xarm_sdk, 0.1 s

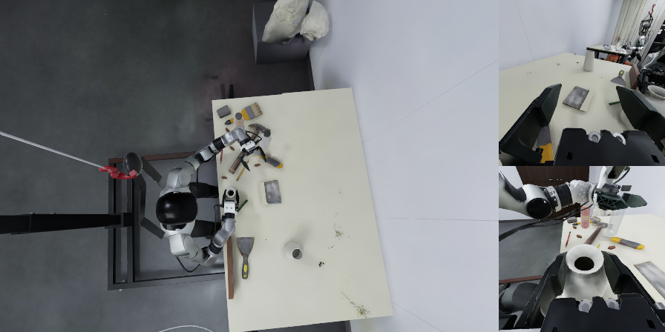R 219 69 129, 14 97 -21, 99 -15 -1, 45. L 354 177 170, 40 -92 -7, -91 -40 6, 82. Camera 283 -45 1360, 3 18 -98, 99 -11 1
right.set_servo_cartesian([219.4, 69.1, 128.8, -177.9, -77.7, 79.3])
right.set_gripper_position(471)
left.set_servo_cartesian([354.2, 176.5, 170.1, 141.1, -84.9, -27.6])
left.set_gripper_position(850)

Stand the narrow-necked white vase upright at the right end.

right.set_servo_cartesian([218.6, 70.3, 137.5, -178.1, -78.2, 80.0])
right.set_gripper_position(0)
left.set_servo_cartesian([354.2, 176.5, 170.2, 141.1, -84.9, -27.5])
